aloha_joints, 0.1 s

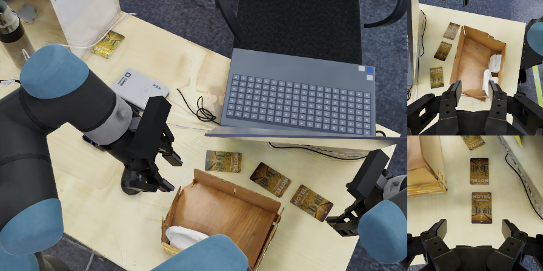R joints -214 -96 131 -114 -67 -116, 403 -240 120, 7 43 -90, 99 -17 0, 80. L joints -226 -128 138 -126 -106 30, 266 67 260, 9 -50 -86, -98 -17 0, 40. Camera 12 -120 984, 42 20 -88, 43 -90 0
[-3.946, -2.236, 2.413, -2.196, -1.857, 0.529, 0.47, -3.734, -1.672, 2.288, -1.989, -1.165, -2.026, 0.94]

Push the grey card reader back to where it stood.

[-3.946, -2.236, 2.413, -2.196, -1.857, 0.529, 0.47, -3.735, -1.676, 2.285, -1.987, -1.166, -2.028, 0.94]
